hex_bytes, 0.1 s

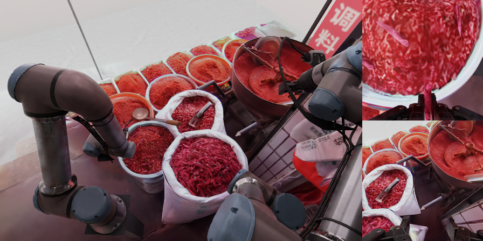R 426 577 516, -5 90 43, 100 4 3, 58. L -330 1092 509, 5 100 -1, 1 -1 -100, 12. Camera 1297, 2 84 55, 100 -3 0

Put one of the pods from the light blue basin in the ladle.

80080080080080080056D7F16B07F07FA7F7930DF2
